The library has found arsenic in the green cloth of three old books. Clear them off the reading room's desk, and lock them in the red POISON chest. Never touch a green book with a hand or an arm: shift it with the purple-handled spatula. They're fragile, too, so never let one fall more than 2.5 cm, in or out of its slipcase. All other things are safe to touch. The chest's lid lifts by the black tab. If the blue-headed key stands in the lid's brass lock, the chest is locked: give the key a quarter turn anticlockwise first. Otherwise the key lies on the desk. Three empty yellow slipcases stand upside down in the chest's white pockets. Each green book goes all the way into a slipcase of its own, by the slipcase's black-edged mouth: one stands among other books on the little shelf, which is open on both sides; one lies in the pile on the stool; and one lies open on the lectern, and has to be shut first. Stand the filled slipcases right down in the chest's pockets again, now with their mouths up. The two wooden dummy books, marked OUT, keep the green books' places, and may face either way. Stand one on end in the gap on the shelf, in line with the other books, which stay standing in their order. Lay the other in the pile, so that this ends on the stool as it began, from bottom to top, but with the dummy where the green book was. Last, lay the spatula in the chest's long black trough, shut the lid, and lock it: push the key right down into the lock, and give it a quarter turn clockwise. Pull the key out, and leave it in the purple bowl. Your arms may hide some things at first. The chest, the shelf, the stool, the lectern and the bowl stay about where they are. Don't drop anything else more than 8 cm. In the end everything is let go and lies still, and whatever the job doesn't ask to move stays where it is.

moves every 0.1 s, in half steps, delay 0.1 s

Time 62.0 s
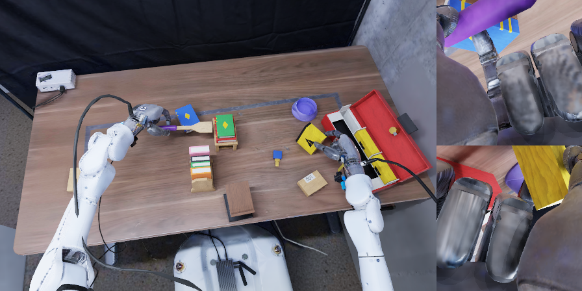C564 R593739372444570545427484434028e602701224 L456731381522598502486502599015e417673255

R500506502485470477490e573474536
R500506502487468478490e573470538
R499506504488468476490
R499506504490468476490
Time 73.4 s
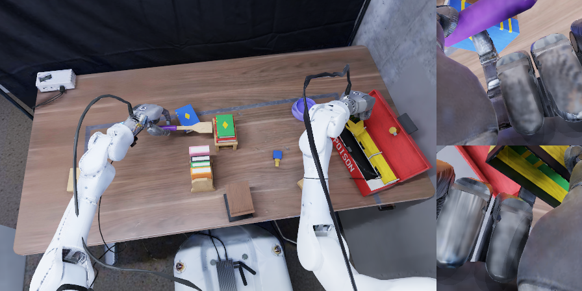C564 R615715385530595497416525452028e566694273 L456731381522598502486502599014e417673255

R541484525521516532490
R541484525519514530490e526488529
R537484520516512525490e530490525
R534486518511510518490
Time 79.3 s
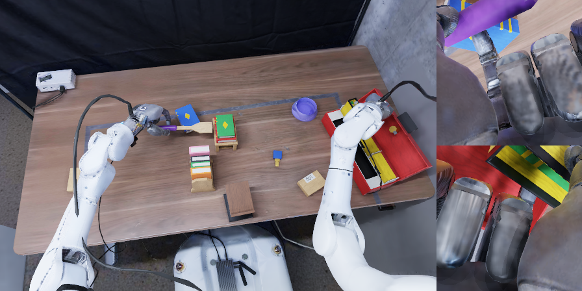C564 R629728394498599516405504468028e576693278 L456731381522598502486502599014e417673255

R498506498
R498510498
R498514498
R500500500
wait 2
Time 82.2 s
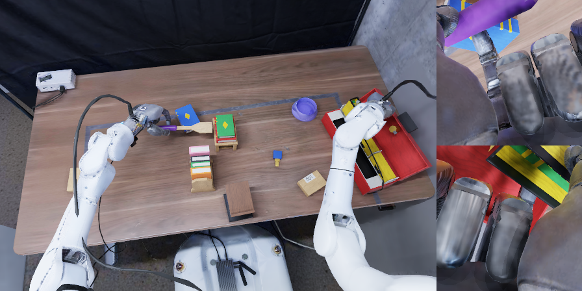C564 R629727394499599516406504467028e576693277 L456731381522598502486502599014e417673255

R497520495
R497524495
R497530493
R497532491
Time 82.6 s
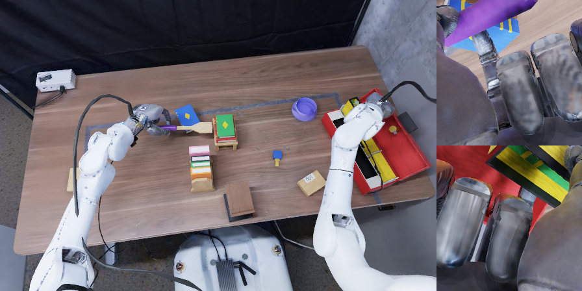C564 R629727395499598518406505467028e576693277 L456731381522598502486502599014e417673255

R500500500500500500490
R500500500
hold
R498504500
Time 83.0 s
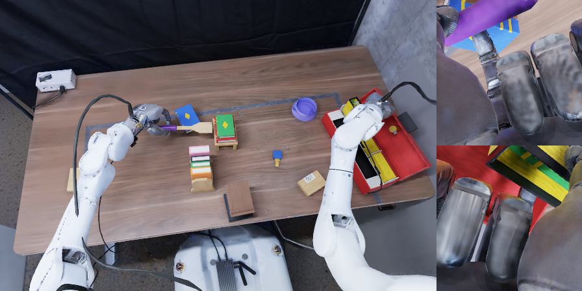C564 R629727395500598518406506467028e576693277 L456731381522598502486502599014e417673255

R498504500
R498496500
R498490500
R496484499502500502490
R494480499
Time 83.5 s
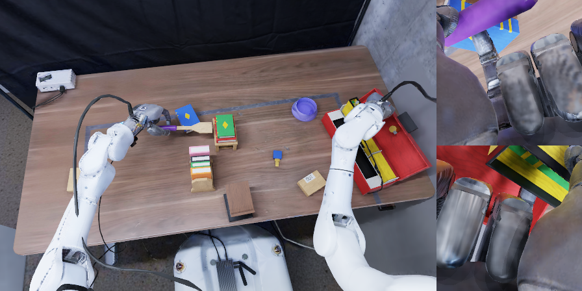C564 R629726394499599517406504467028e576693277 L456731381522598502486502599014e417673255

R494484499502498502490
R492494499501498504490
R496502499
R500508498
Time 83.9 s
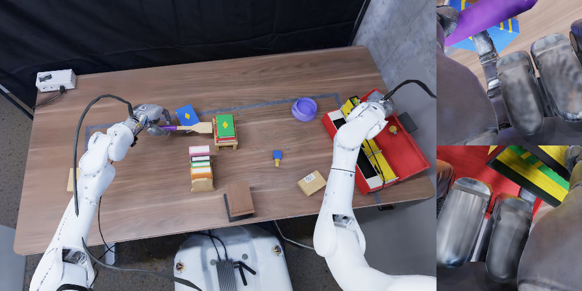C564 R628725394497598518406503467028e576693277 L456731381522598502486502599014e417673255

R498510500
R496512499
R496508499
R498504500
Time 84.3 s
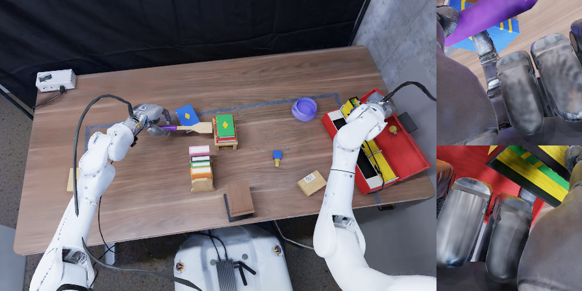C564 R628726394497598518406503467028e576693277 L456731381522598502486502599014e417673255

hold
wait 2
R498504502
R498506502
R498506500
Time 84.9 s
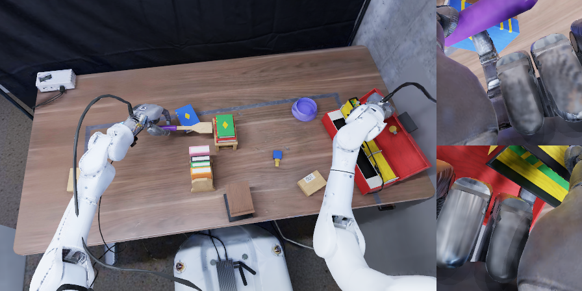C564 R628727394497598518406503467028e576693276 L456731381522598502486502599014e417673255

R500506500
R500508500
R500508500
R498510500
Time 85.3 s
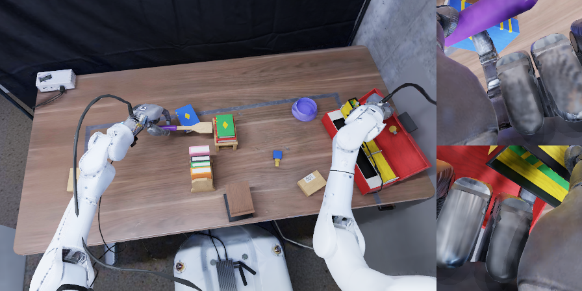C564 R629728394497598518406503467028e576693276 L456731381522598502486502599014e417673255

R498516498
R498520498500502500490
R498522498
R496520497e509502495
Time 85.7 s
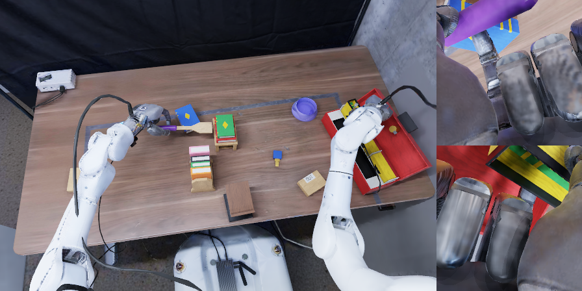C564 R629731394497598519405503468028e576694276 L456731381522598502486502599014e417673255

R498516500e513504496
R496518499
R496518499
R498518500
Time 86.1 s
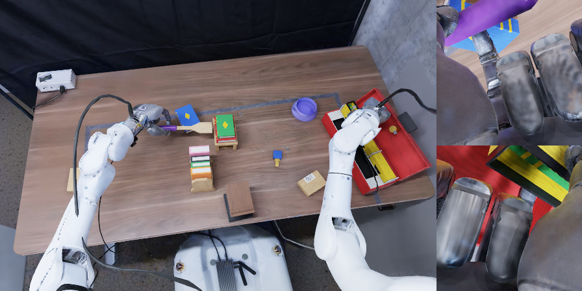C564 R629733394497598519405503468028e577694275 L456731381522598502486502599014e417673255

R498518500
R496518497
R496516497
R496518499
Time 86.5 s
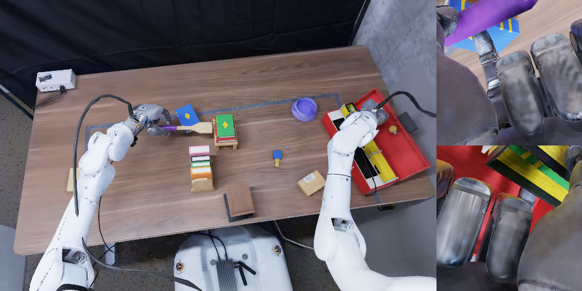C564 R629736394497598519405504468028e576694275 L456731381522598502486502599014e417673255

R496520499
R496520499
R496518497
R496518497
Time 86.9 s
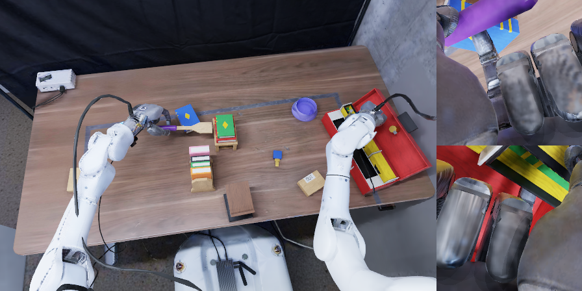C564 R629739394497598519405504468028e576694275 L456731381522598502486502599014e417673255

R496518499
R496514497
R497510495
R500500500500500500490
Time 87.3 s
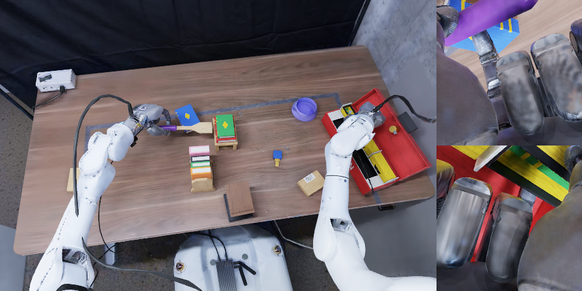C564 R629740395498598520405504468028e576694275 L456731381522598502486502599014e417673255

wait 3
R500502500500500500528
R500502500500500500528
R500502500500500500522
R498500500
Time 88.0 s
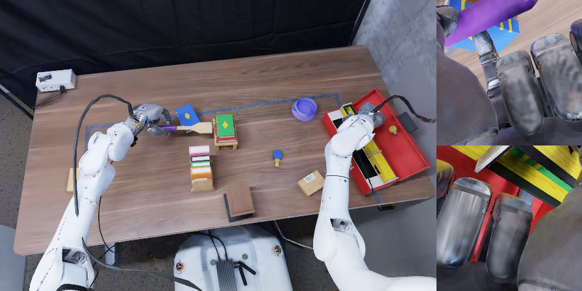C564 R629740395498598520405504468050e576694274 L456731381522598502486502599014e417673255

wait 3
R500496500
R500492500
R500476500
R502462500
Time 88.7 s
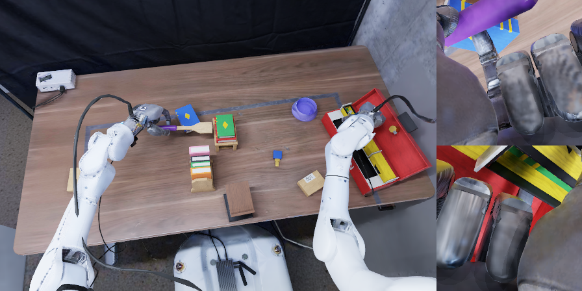C564 R628739394497598519405503468050e576695274 L456731381522598502486502599014e417673255

R509450485
R513446470498500500500
R520458451
R524470439496500499500
